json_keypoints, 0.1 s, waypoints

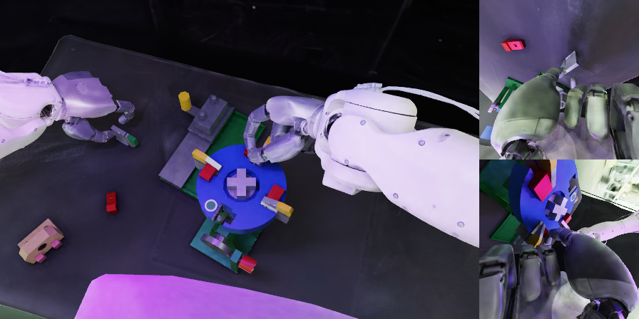R 443 53 226, -36 54 -76, -92 -8 38, 0, tips -37 -91 190, -35 -94 191, -21 -75 99, -2 -79 92, 15 -87 82. L 500 335 74, 7 -5 -100, 94 -34 8, 23, tips -45 81 196, -43 112 197, -20 75 102, 0 77 96, 19 83 84. Camera 187 3 796, 38 9 -92, 24 -97 0
{"right": {"points": [486.1, -11.5, 316.9, 452.3, 54.0, 221.7, 433.9, 52.5, 229.4], "thumb": [-36.6, -90.6, 189.8], "index": [-34.9, -93.6, 190.5], "middle": [-21.0, -75.3, 98.9], "ring": [-2.2, -78.8, 92.5], "little": [14.8, -87.0, 81.6]}, "left": {"points": [491.6, 341.0, 193.8, 519.8, 328.1, 75.9, 479.5, 342.8, 72.5], "thumb": [-44.8, 80.9, 196.1], "index": [-43.1, 111.7, 196.6], "middle": [-19.7, 74.7, 102.0], "ring": [0.4, 76.5, 95.6], "little": [18.7, 83.1, 84.4]}}

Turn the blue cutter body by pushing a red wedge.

{"right": {"points": [482.5, -23.7, 315.6, 448.6, 41.0, 219.8, 430.2, 39.5, 227.4], "thumb": [-36.6, -90.5, 189.9], "little": [14.7, -87.1, 81.6]}, "left": {"points": [492.0, 340.9, 193.8, 520.6, 327.6, 75.8, 478.5, 343.1, 72.4], "thumb": [-44.3, 81.8, 195.7], "index": [-42.7, 110.7, 196.2], "middle": [-19.8, 74.8, 101.9], "ring": [0.3, 76.7, 95.5]}}
